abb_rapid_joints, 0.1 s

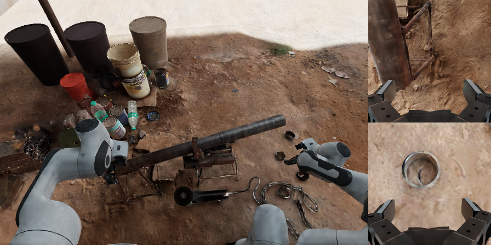R joints 71 -49 -123 -126 -39 154 -91, 430 -653 55, 37 16 -92, 31 -95 -4, 85. L joints 0 -40 0 -153 1 113 45, 335 274 306, 0 2 -100, -100 0 0, 85. Camera -70 -4 1098, 63 -4 -77, -10 -100 -3
T_ROB_R: MoveAbsJ [71.1,-49.2,-122.8,-126.2,-39.2,154.5,-90.7], vmax, fine, tool0;
T_ROB_R: g_MoveTo 85.0;
T_ROB_L: MoveAbsJ [-0.1,-39.9,0.0,-153.0,1.0,113.1,44.5], vmax, fine, tool0;
T_ROB_L: g_MoveTo 84.9;

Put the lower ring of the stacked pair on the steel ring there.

T_ROB_R: MoveAbsJ [73.1,-50.1,-123.0,-125.2,-39.4,154.4,-89.2], vmax, fine, tool0;
T_ROB_R: g_MoveTo 84.9;
